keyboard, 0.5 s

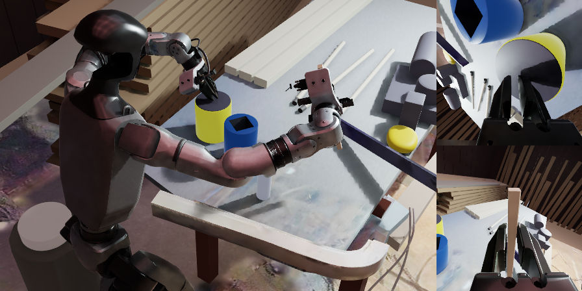R 234 654 971, 12 2 99, 94 -31 -11, 11. L -18 828 1175, 51 85 -14, -82 53 23, 9. Camera 957, 0 65 76, 100 0 0

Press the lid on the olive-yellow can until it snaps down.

R> x11 L> a7 r21 w1 q1 l2 z2
